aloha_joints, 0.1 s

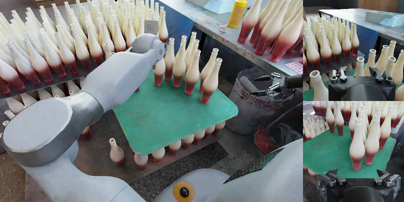R joints -144 49 112 123 58 -30 -47, 304 -444 207, 75 32 -58, 39 -92 0, 102. L joints -33 -73 62 -81 -107 25 -23, 686 -189 309, 66 -61 -44, -68 -74 1, 59. Camera 107 237 705, 56 -38 -74, -56 -83 0
[-0.569, -1.266, 1.084, -1.414, -1.871, 0.435, -0.409, 0.58, -2.510, 0.847, 1.961, 2.140, 1.006, -0.522, -0.814, 1.00]

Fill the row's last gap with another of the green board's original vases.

[-0.571, -1.277, 1.090, -1.406, -1.863, 0.429, -0.402, 0.59, -2.510, 0.847, 1.961, 2.140, 1.006, -0.522, -0.814, 1.00]
